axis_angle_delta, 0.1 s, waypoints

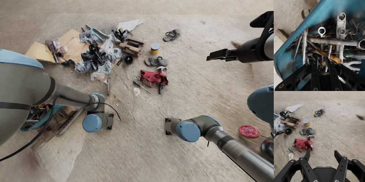R 370 -369 432, 49 0 -87, 0 -100 0, 87. L 45 793 167, 0 0 -100, 98 19 0, 32. Camera 74 -1 760, 30 5 -95, 7 -100 -3

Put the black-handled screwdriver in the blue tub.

left position: 0.1 -0.1 3.0; rotation: -0.03 0.13 0.99 0.4; gripper: 3.2
